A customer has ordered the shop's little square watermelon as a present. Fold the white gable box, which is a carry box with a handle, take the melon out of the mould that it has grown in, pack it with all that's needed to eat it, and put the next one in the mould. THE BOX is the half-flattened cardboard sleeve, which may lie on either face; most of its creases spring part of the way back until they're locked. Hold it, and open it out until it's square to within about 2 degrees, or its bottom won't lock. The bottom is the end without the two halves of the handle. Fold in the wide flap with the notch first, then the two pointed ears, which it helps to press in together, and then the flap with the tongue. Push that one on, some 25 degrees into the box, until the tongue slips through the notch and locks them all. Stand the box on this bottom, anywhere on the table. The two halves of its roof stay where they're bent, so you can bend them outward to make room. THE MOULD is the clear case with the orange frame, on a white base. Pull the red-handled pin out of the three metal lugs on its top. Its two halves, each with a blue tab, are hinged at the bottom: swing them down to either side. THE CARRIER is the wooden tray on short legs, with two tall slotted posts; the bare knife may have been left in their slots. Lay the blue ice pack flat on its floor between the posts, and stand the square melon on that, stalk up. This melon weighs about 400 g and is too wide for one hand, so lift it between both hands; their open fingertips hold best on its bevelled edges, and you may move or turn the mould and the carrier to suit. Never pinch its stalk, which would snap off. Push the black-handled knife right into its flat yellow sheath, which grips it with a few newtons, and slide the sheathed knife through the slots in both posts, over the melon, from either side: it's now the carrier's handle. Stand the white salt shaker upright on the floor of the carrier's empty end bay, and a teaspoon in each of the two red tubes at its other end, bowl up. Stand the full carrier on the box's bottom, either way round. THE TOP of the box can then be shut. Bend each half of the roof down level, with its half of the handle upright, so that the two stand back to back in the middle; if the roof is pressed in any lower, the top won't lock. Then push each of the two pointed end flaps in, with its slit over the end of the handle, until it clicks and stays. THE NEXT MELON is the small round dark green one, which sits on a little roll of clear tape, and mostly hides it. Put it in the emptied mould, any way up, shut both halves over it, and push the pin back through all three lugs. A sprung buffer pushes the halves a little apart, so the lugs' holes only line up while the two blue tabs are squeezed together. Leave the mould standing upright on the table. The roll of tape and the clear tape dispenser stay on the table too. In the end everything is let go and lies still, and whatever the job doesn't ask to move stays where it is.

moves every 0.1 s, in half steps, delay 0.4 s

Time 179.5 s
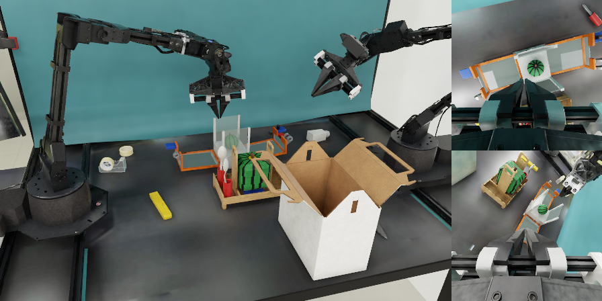C529 R560599509424560473440453565000 L493619513505595529600493503000

R497580549467526493500 L476498495527532501500
R495576534468518489500 L482500497520526502500
R492580527466512486500 L482504499518524501500
R487588523465506484500 L480506498518526501500
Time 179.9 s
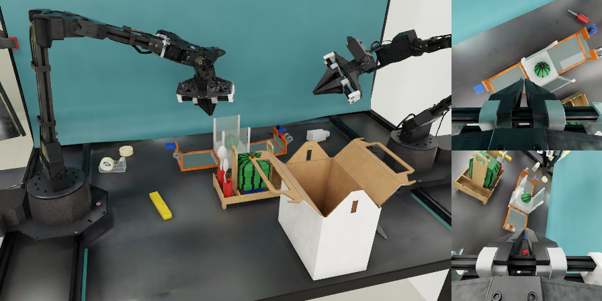C529 R562602519414551491463450578000 L488616513515588545598493481000

R486584521468504483500 L479506500518524501500
R483580522469504483500 L477506502518522501500
R481582522471504484500 L477508502518522503500
R480588519471502484500 L477510502516522502500
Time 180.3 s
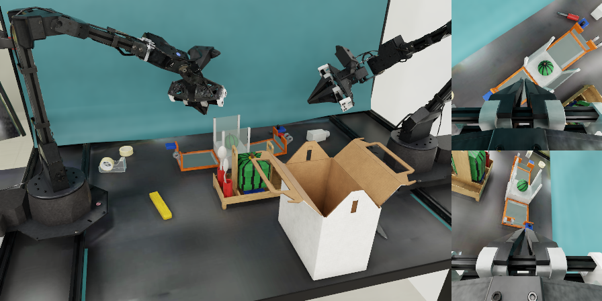C529 R560613526416554492469465589000 L485615513524581553593496464000

R487566509479500488500 L482510503512516503500
R487566509480500488500 L482512503512516503500
R484572512482500489500 L479512500514520502500
R482578512480502488500 L477512502514520502500
